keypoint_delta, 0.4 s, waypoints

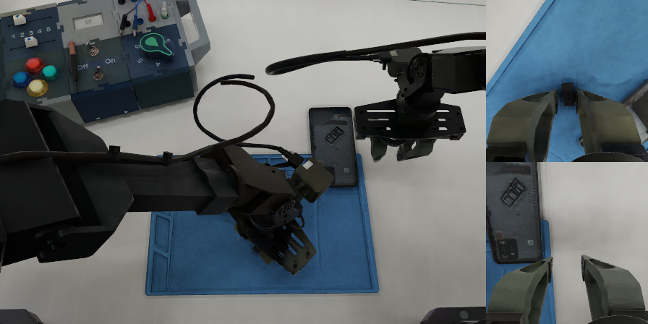R 233 650 337, 0 100 -1, 100 0 -1, 32. L 31 700 207, -1 100 0, -67 -1 74, 19. Camera 715, 0 89 45, 100 0 0

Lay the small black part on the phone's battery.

R500500500504500499495500500 L501493498514501485489501512
